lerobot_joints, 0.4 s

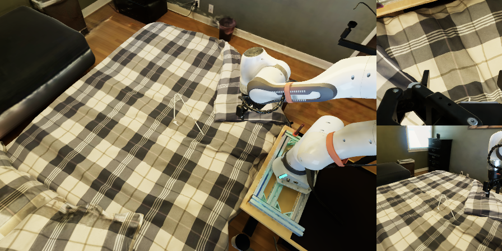R joints -5 -31 0 -153 0 109 9, 302 -27 387, -24 2 -97, 25 97 -4, 88. Camera 228 586 1203, 29 -41 -86, -81 -58 0
{"j1.pos": -4.7, "j2.pos": -30.8, "j3.pos": 0.1, "j4.pos": -152.6, "j5.pos": -0.4, "j6.pos": 108.8, "j7.pos": 9.3, "grip.pos": 100}

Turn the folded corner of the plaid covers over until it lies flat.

{"j1.pos": -5.3, "j2.pos": -25.1, "j3.pos": 3.8, "j4.pos": -154.3, "j5.pos": -6.6, "j6.pos": 117.9, "j7.pos": 12.4, "grip.pos": 100}
